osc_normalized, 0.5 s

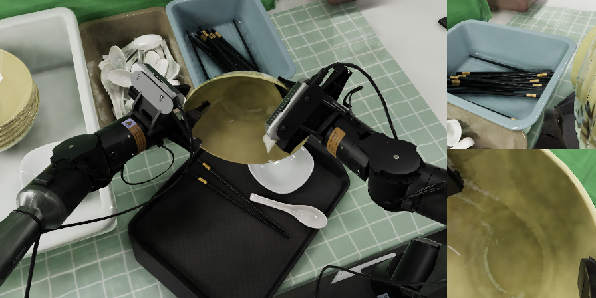R 312 -177 267, 92 20 -33, 37 -70 61, 4. L 368 -42 213, 50 -79 -36, -87 -48 -14, 40. Camera 7 21 749, 43 -14 -89, -31 -95 0

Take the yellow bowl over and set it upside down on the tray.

[0.000, 0.000, 0.000, 0.000, 0.000, 0.000, 1.00, 0.002, -0.002, 0.000, 0.002, -0.005, 0.000, 1.00]
